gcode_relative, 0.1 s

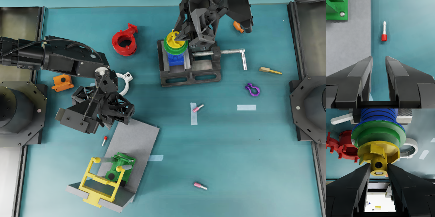R 174 -30 162, -4 51 -86, -100 -8 0, 18. L -46 172 68, -46 16 -88, 35 94 -2, 14. Camera -142 2 673, 23 2 -97, -1 -100 -2

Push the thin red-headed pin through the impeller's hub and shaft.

T1 G91 G1 X0.0 Y0.0 Z0.0 A0.0 B0.0 C0.0 S5.6
T2 G91 G1 X-0.3 Y-0.2 Z-1.0 A0.0 B0.0 C0.0 S13.7
